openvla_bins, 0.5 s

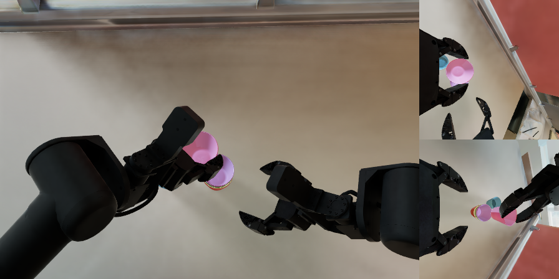R 91 114 818, -57 -6 82, 45 -85 25, 98. L -15 14 783, 45 -21 87, 72 66 -21, 75. Camera 971, 0 -29 -96

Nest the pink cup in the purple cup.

148 136 126 127 132 140 238 154 155 155 129 137 154 82
